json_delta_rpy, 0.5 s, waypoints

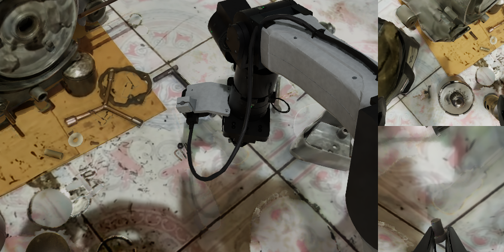R 356 -149 70, -5 -2 -100, 99 -15 -4, 12. L 275 316 299, 44 -4 -90, -2 -100 3, 98. Camera -9 -5 714, 51 -8 -85, -4 -100 7

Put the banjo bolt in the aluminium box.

{"right": {"position": {"x": -8.7, "y": -199.2, "z": 33.7}, "rotation": {"roll": 1.1, "pitch": -1.9, "yaw": 1.6}, "grip": 0.08}, "left": {"position": {"x": 0.0, "y": -0.1, "z": 0.3}, "rotation": {"roll": 0.0, "pitch": -0.1, "yaw": 0.0}}}
